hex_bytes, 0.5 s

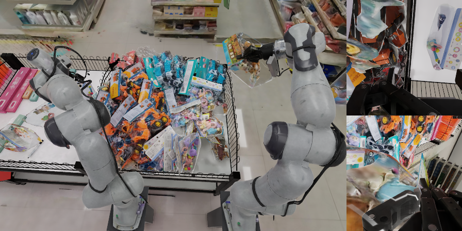R 338 695 761, -79 53 31, -59 -79 -14, 0. L -611 915 785, 9 94 32, -100 8 5, 88. Camera 1343, -1 86 51, 100 1 0

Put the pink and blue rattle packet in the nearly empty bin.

7FF7FD7FD800800800FFF86045883890B812779005
